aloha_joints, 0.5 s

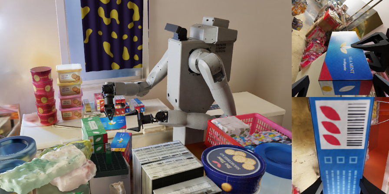R joints -29 -29 36 100 34 39 74, 563 -13 53, 9 60 -79, 16 78 61, 38. L joints -25 5 -18 -124 48 9 -13, 465 49 48, 95 -28 -13, -8 -64 76, 89. Camera 926 1636 820, -32 -88 -34, -94 34 0
[-0.442, 0.081, -0.306, -2.159, 0.835, 0.165, -0.220, 0.99, -0.507, -0.499, 0.629, 1.748, 0.601, 0.681, 1.298, 0.42]

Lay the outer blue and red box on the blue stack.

[-0.443, 0.080, -0.313, -2.160, 0.833, 0.171, -0.219, 0.99, -0.572, -0.488, 0.678, 1.704, 0.593, 0.700, 1.245, 0.00]
